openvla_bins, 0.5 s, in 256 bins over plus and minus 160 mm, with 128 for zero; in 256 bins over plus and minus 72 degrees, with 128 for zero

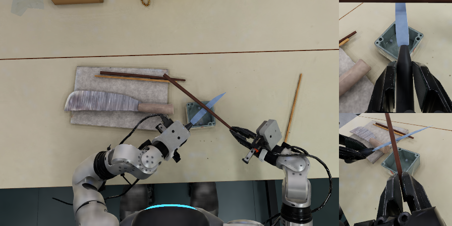R 172 47 745, -73 -47 49, 61 -78 16, 6. L 39 47 763, 58 -41 70, 66 75 -11, 20. Camera 850, 0 -18 -98

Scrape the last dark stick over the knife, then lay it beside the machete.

146 143 131 127 130 127 8 128 128 128 128 128 128 0
